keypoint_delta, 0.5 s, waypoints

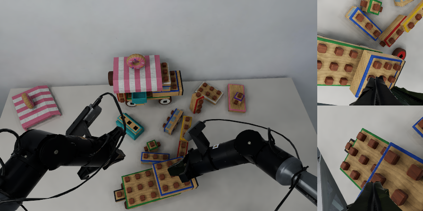R 40 635 200, -74 68 -2, 50 56 66, 0. L -97 565 217, 44 85 28, 65 -52 55, 0. Camera 800, 0 84 54, 100 0 0

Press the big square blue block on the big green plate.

R508518499490490522494494514 L547527524507508453505504451
